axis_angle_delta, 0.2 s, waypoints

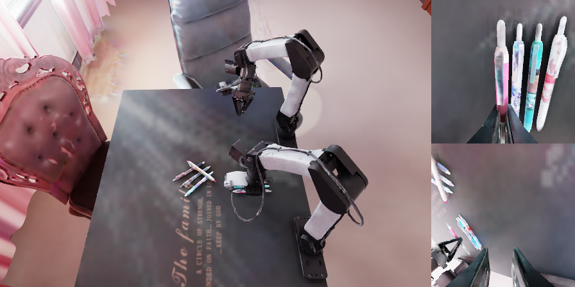R 200 -283 113, 17 57 -80, -47 -66 -58, 25. L 175 38 43, -1 1 -100, -1 -100 -1, 8. Camera 316 455 948, -1 -57 -82, -100 2 0

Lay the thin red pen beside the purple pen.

right position: 0.0 0.0 0.0; gripper: 2.6
left position: -0.1 0.1 0.0; rotation: 0.65 0.75 0.15 0.5; gripper: 0.3
